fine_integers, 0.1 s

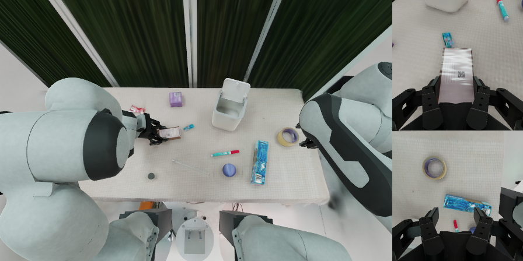R 351 -374 279, 0 0 -100, -100 0 0, 60. L 438 171 31, 16 -69 -71, -97 -22 0, 52. Camera 109 2 873, 39 1 -92, 3 -100 0
35137,-37409,27899,-22200,22195,43,5997,43788,17125,3134,19813,-15774,8178,5186

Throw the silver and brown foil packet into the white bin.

35118,-37424,27909,-22211,22185,44,6032,43786,17112,3134,19804,-15789,8175,5116
